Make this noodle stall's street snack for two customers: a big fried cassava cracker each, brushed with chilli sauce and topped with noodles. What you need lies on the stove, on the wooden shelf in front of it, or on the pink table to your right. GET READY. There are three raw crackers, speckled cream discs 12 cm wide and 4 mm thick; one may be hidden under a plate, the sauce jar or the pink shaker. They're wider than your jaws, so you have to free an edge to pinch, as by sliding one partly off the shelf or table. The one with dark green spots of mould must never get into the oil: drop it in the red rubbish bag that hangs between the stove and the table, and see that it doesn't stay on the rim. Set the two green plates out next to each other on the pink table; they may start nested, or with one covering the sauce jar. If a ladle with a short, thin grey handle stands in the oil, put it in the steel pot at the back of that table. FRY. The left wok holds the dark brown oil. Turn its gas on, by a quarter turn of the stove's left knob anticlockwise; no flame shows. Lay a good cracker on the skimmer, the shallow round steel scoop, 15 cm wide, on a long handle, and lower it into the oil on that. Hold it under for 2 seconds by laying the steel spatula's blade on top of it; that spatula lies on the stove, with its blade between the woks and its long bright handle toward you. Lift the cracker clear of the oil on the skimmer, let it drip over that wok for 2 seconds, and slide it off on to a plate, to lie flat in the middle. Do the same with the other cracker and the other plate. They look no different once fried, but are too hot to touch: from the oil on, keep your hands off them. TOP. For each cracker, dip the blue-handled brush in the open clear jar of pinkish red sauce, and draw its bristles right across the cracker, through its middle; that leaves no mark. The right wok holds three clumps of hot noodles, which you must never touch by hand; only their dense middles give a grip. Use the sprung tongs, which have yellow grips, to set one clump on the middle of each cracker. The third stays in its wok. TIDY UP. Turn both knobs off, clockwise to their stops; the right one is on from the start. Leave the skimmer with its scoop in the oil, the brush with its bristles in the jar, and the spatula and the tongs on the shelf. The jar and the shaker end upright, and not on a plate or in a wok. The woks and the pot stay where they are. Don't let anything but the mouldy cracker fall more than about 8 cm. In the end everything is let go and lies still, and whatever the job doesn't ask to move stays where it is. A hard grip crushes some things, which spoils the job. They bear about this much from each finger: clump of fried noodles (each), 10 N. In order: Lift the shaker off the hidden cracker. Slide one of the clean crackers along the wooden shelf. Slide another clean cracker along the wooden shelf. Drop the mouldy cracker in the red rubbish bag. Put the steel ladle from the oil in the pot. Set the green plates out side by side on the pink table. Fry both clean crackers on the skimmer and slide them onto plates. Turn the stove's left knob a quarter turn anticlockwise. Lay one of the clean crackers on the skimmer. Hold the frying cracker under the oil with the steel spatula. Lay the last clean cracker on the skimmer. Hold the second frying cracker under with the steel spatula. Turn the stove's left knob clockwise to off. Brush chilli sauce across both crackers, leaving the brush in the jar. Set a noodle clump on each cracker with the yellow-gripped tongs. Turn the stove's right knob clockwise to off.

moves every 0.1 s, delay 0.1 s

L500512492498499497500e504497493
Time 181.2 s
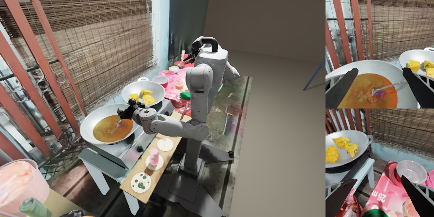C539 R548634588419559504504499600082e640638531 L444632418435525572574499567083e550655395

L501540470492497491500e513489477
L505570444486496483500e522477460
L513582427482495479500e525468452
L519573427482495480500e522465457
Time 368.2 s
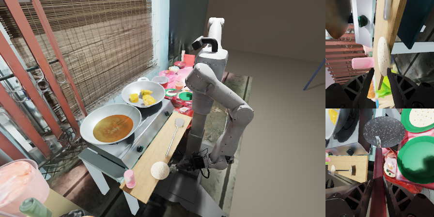C539 R573675574451573453528565571020e601554575 L522716374403524495524597502028e605628402

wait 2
L497505499
L493510499
L490512500
L489512500
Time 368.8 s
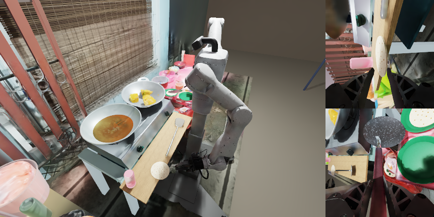C539 R573675574451573453528565571020e601554575 L521719373403524494524597502028e603630402

L491510500
L490508500
L489508500
L487509500
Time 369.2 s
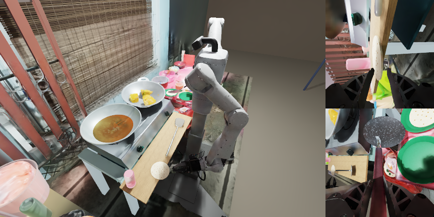C539 R573675574451573453528565571020e601554575 L517723373403524494524597502028e600634401

L489508500
L487505500
L486502499
L485500499
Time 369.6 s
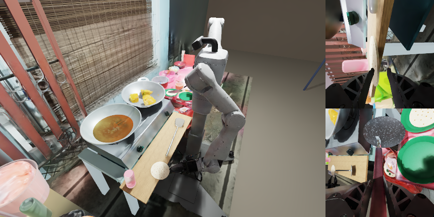C539 R573675574451573453528565571020e601554575 L512725373403524495524597502028e597637400

L489499499
L494498500499500500487
L498497500499500500487
L500496500500500500478
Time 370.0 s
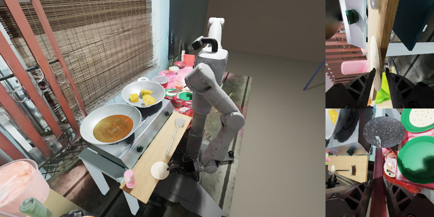C539 R573675574451573453528565571020e601554575 L509725373403524495524597502020e596638400

L501496499500500500484
L501498499500500500495
L502500500500500499495
L502495500
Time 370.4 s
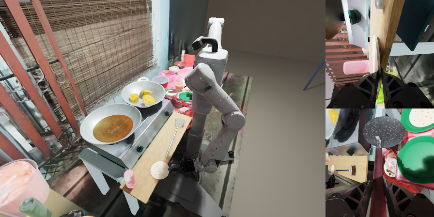C539 R573675574451573453528565571020e601554575 L508723373403523495523597501006e597637400

L502489500
L502487500
L503490500
L502488500
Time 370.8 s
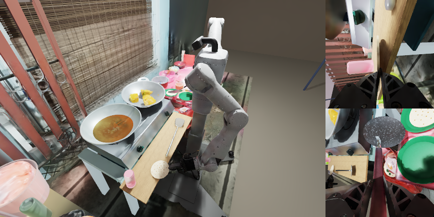C539 R573675574451573453528565571020e601554575 L508719373403524495524597501004e600634400

L501486500
L501485499
L501488499
L501494500
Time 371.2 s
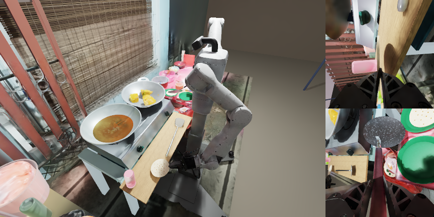C539 R573675574451573453528565571020e601554575 L508714373403524495524597501004e603630400

L501498500
hold
hold
R496500502e500500500
R484497508503501502490e500497498
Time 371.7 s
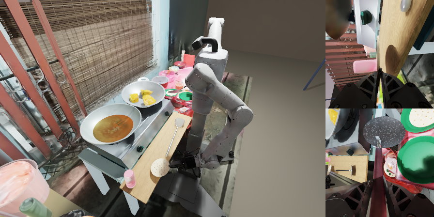C539 R573675574451573452528565571020e601553575 L509713372403524495524597501004e604629401

R468492515506501504490e499493496
R452485520507501505490e498489494
R438477523509501506490e497487492
R427468522511500508490e497483489
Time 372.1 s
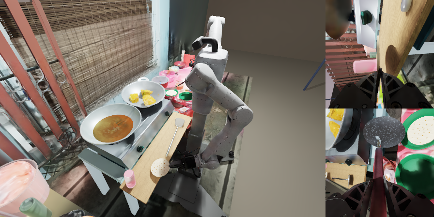C539 R558671580447575460527560575020e600550573 L509713372403524495524597501004e604629401

R420458518511500509490e498481486
R416448511512500508490e498479484
R415439502512498508490e499478481
R417432490512497508490e500478479
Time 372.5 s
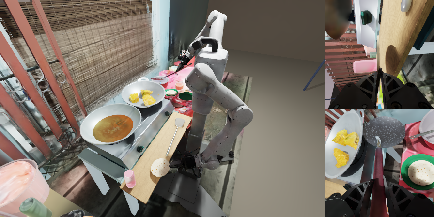C539 R527654587439574473523549584020e599543567 L509713372403524495524597501004e604629401

R424428479512496507490e501478476
R432426465512494506490e502478474
R443429455512493504490e503479472
R455434446513492502490e504480471
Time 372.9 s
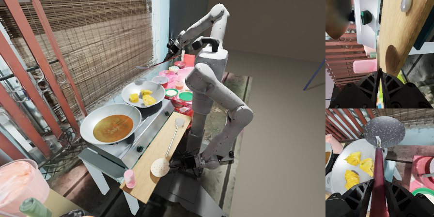C539 R498626577434573482515536592020e600534557 L509713372403524495524597501004e604629401

R467441441514491501490e505482469
R478450437515491500490e506484469
R488460438515491498490e507487470
R496469441515491496490e506489472
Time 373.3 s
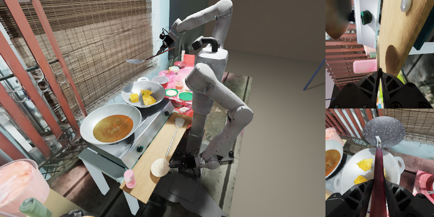C539 R487604554436576490505518598020e602527545 L509713372403524495524597501004e604629401

R502477448515492496490e506491473
R507485455515493497490e507493475
R509490463513494497490e507495479
R509494471511495497490e505496483
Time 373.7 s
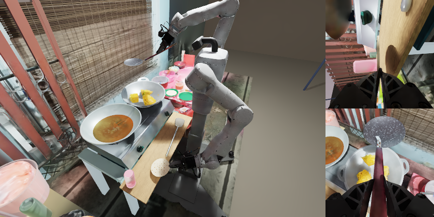C539 R488597534441581500496497600020e604523535 L509713372403524495524597501004e604629401

R507496480508496498490e503498487
R505497488505498499490e502499493
R501498496e501500497
hold
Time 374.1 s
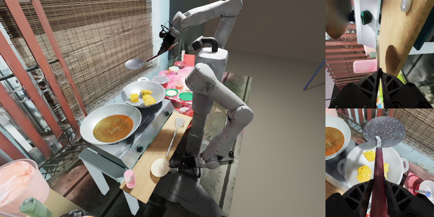C539 R491596527443582505492488599020e606522530 L509713372403524495524597501004e604629401

hold
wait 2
R499500500501499500490e498500501
R496503500502499499490e493499502
R492508500504498498490e485497504
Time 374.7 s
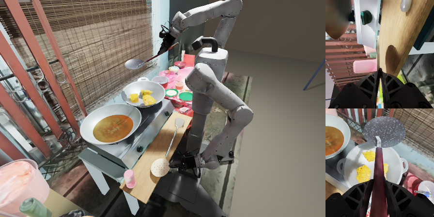C539 R491596527443582506491487599020e605522530 L509713372403524495524597501004e604629401

R488514499506497496490e476496505
R484519497507496495490e469496506
R481524494508495495490e462498507
R478528490508493495490e457500508
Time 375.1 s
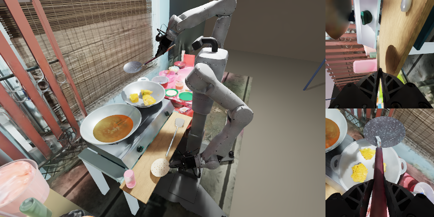C539 R485602527447584511486478597020e595521532 L509713372403524495524597501004e604629401

R476531485508492495490e452504510
R474535479508491496490e447508511
R473539470506489496490e443513511
R474541463504488496490e441519510
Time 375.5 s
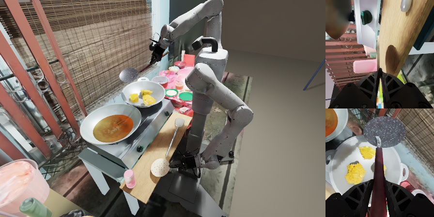C539 R475614520450585516474468591020e575523535 L509713372403524495524597501004e604629401

R474542456502488498490e441526510
R477543449500489499490e441532509
R481543443498489499490e443539508
R484540438495490500490e446544507
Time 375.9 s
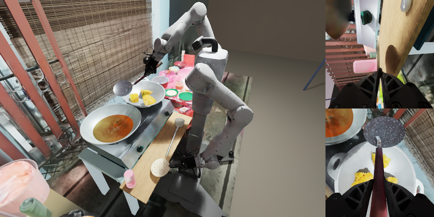C539 R465630502449585511460465584020e552534539 L509713372403524495524597501004e604629401

R487536435492492500490e451549505
R491532434491494500490e456553502
R494527436489496500490e461555500
R497523439488498500490e468556498
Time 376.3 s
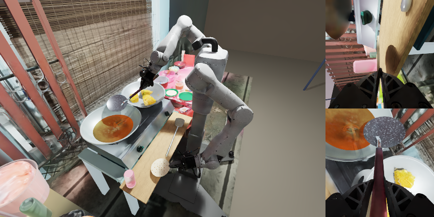C539 R460644477448585498451473583020e533553540 L509713372403524495524597501004e604629401

R498518445487500500490e474555497
R500515451487502499490e480554495
R500512459488504498490e485551494
R501510464489505498490e489546492
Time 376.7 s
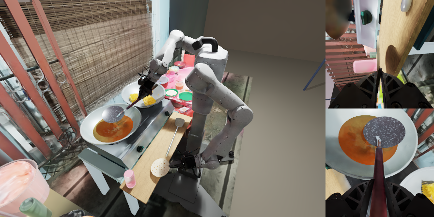C539 R459650457447584484453487587020e523574538 L509713372403524495524597501004e604629401

R501507471490505498490e493541492
R501506477492504498490e496535493
R500505484493504498490e498528494
R500504488495503498490e499520495
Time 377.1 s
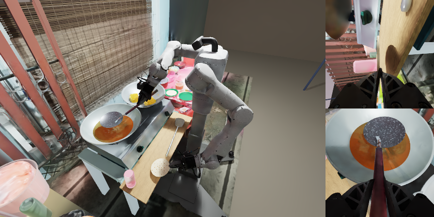C539 R459653446448583477459499591020e520590535 L509713372403524495524597501004e604629401

R500502494497502499490e499512497
R500500497e500505498
hold
hold
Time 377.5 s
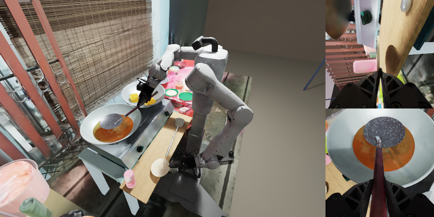C539 R459654444449583476461503592020e520594534 L509713372403524495524597501004e604629400

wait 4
L493492493499501501498e499499495
L472467476498506503498e496493481
L445433463495514506498e490485463
L424401469492523508498e483476449
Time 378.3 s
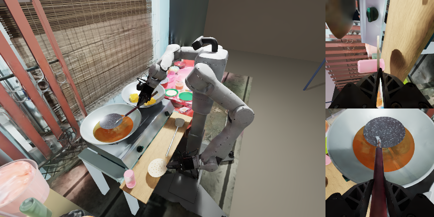C539 R459654444449582476461503592020e520595534 L501705367402522500522598499004e602626395

L416385497490531507498e477470444
L423384530487537505498e471467446
L443398555487538504498e469468454
L465424560488532502498e473473465
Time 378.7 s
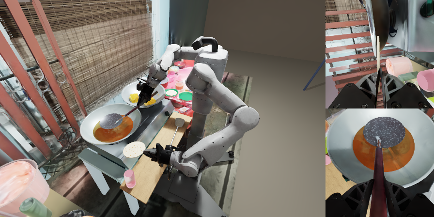C539 R459654444449582476461503592020e520595534 L471661370410517540510597480004e594616376

L483457543492521500498e482483479
L494483519496509500498e492493491
L499497504
hold
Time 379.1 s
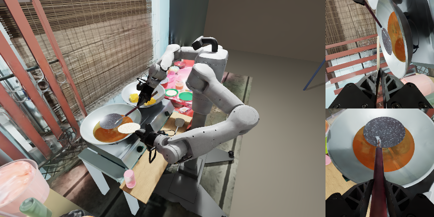C539 R459654444449582476461503592020e520595534 L464645383423521560502595469004e587610367

hold
hold
L491502505501500500498e494504498
L470507520505500500498e477514492
L445511540509501499498e455524485
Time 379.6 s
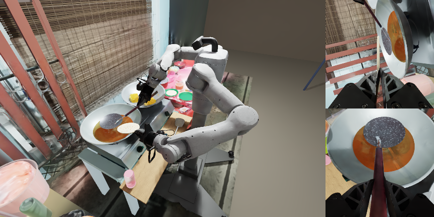C539 R459654444449582476461503592020e520595534 L461646385422521559503595470004e584611366

L429512559511502497498e435527483
L423510571509503493498e422521485
L429509572504504490498e419511489
L441505562500504489498e425500493
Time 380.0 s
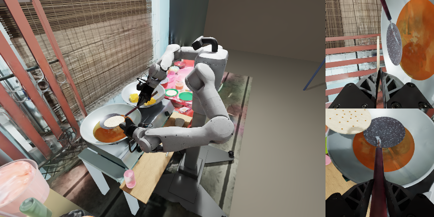C539 R459654444449582476461503592020e520595534 L434653406424520562512598482004e561619360

L457502545497503490498e441492497
L474499526497501494498e463492499
L489498510e485496500
L497500502
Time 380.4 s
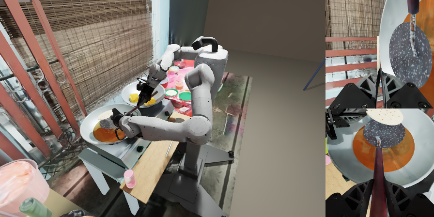C539 R459654444449582476461503592020e520595534 L419654422429530563523595480004e541618359

hold
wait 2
L499507499
L499513499
L500515500
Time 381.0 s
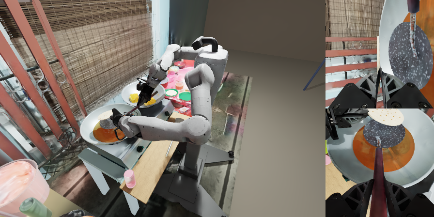C539 R459654444449582476461503592020e520595534 L419656422429531563523595480004e540618359

L499510500
L499510500
L499512500
L500514500
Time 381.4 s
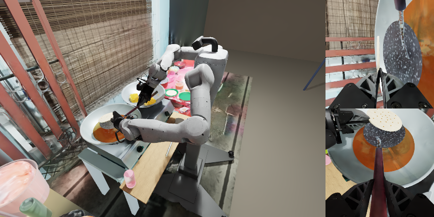C539 R459654444449582476461503592020e520595534 L418661422429531563524595480004e539619359

L499510499
L499509500496500496514
L499510501492500492506
L498508503490501490510
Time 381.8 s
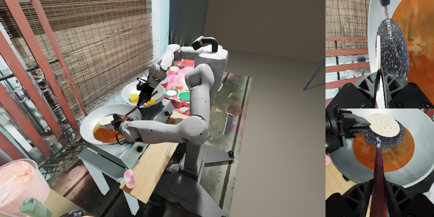C539 R459654444449582476461503592020e520595534 L418667421430537561528593476009e537618359

L498508503489501489505
L499506503490501490511
L500505503491501492507
L504501499495501496500
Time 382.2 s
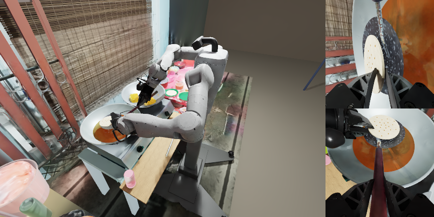C539 R459654444449582476461503592020e520595534 L418671421437556555542583464020e531613358

L509496495
L511498492
L511498492
L510495492
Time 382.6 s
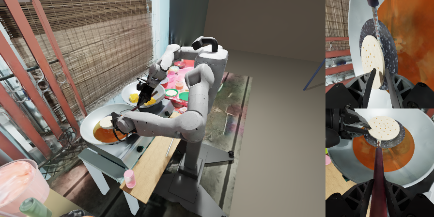C539 R459654444449582476461503592020e520595534 L421670419439559553544581461022e533612358

L510493492
L510493492
L510493493
L508491494
